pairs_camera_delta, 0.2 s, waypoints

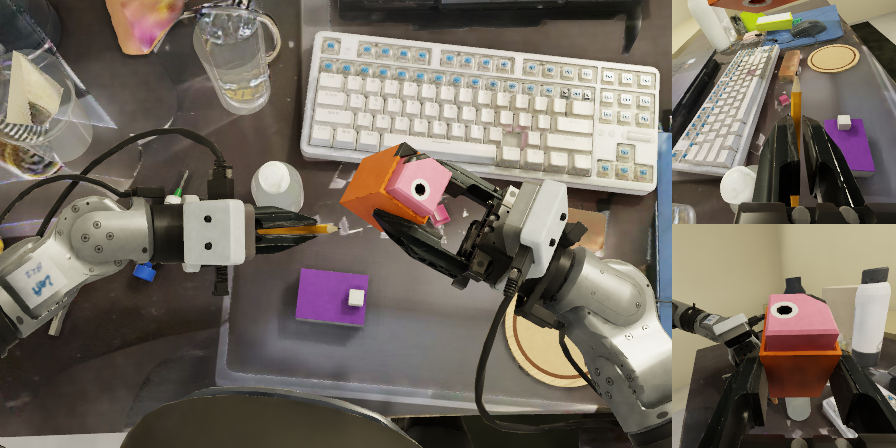R 49 -24 542, -88 -48 -2, 45 -84 31, 42. L -28 5 634, 94 -3 34, 3 100 0, 7. Camera 729, 0 -23 -97

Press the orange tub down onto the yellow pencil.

R: position x=+4 y=+9 z=+74 rotation rx=-0.6 ry=+10.8 rz=-13.3 grip=-42 | L: position x=-49 y=+52 z=+23 rotation rx=-0.7 ry=-26.8 rz=+12.0 grip=-7
